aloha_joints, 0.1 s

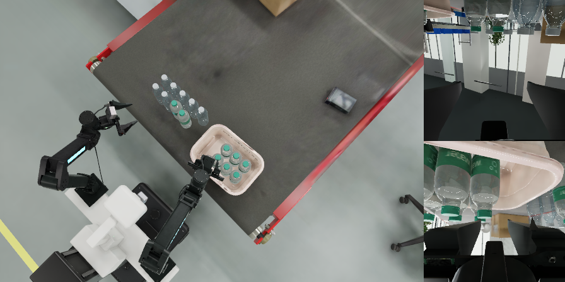R joints 17 100 68 2 -2 -1, 492 -92 223, 80 27 -54, -32 95 -1, 44. L joints 32 83 34 46 57 3, 383 310 269, 90 -42 -6, 42 91 -1, 83. Camera 345 -237 1488, 16 16 -97, 71 -71 0
[0.554, 1.442, 0.592, 0.797, 0.992, 0.059, 0.99, 0.289, 1.742, 1.189, 0.028, -0.028, -0.025, 0.53]

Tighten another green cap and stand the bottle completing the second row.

[0.554, 1.442, 0.592, 0.797, 0.992, 0.059, 1.00, 0.274, 1.720, 1.171, 0.058, -0.031, -0.016, 0.53]
